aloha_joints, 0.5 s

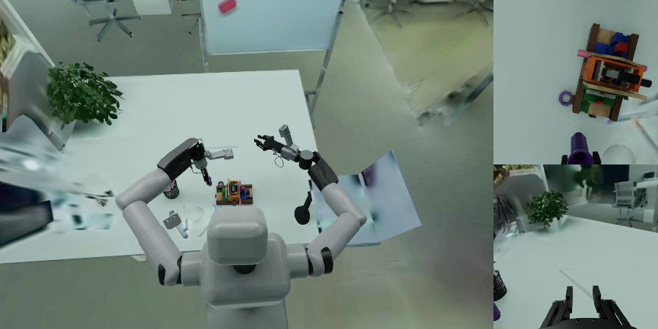R joints 53 47 -62 -73 70 4 30, 623 -104 262, 60 79 -15, 77 -61 -16, 26. L joints -88 36 97 -80 -19 54 -72, 483 159 143, -1 -7 -100, -97 -23 3, 35. Camera -170 4 1345, 51 -3 -86, -6 -100 0
[-1.537, 0.626, 1.689, -1.388, -0.338, 0.951, -1.253, 0.50, 0.931, 0.815, -1.074, -1.272, 1.225, 0.070, 0.519, 0.37]

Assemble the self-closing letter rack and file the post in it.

[-1.509, 0.343, 1.787, -1.106, -0.439, 0.939, -1.145, 0.00, 0.931, 0.815, -1.074, -1.272, 1.225, 0.070, 0.519, 0.38]
